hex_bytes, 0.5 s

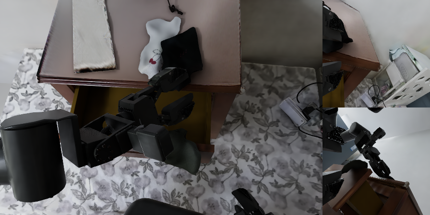R 133 708 15, -64 -55 53, 8 64 76, 35. L 15 541 250, 69 38 61, 22 69 -69, 38. Camera 1051, -7 93 35, 100 7 0

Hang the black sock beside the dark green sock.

80080080080080080091A7FF7F98017FF801813891
